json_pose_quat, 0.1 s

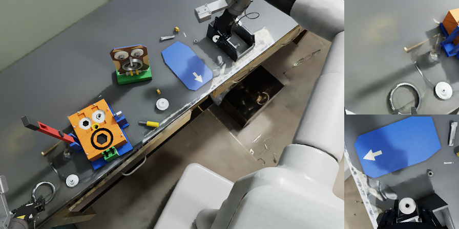R 341 -579 98, 16 21 -96, 74 -67 -2, 31. L 575 225 68, 35 -35 -87, -71 -71 0, 24. Camera 193 22 965, 16 -28 -95, -87 -49 0
{"right": {"position": [0.341, -0.579, 0.098], "rotation": [0.064, -0.906, -0.402, -0.117], "gripper": 0.031}, "left": {"position": [0.575, 0.225, 0.068], "rotation": [0.098, 0.892, -0.371, 0.239], "gripper": 0.024}}

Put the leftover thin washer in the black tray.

{"right": {"position": [0.310, -0.609, 0.113], "rotation": [0.052, -0.890, -0.436, -0.122], "gripper": 0.000}, "left": {"position": [0.575, 0.224, 0.068], "rotation": [0.097, 0.893, -0.370, 0.239], "gripper": 0.023}}
